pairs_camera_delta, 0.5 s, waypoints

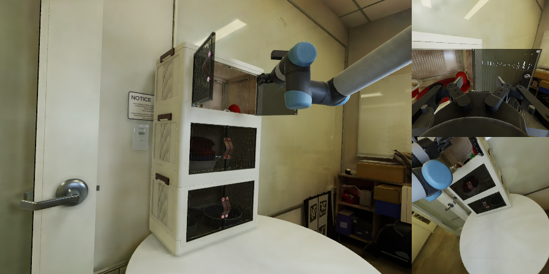R 287 -232 891, -2 7 100, 100 4 2, 85. Camera 471, 4 -100 -1

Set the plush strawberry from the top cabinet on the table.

position x=-140 y=+41 z=-46 rotation rx=-11.3 ry=-9.0 rz=-1.4
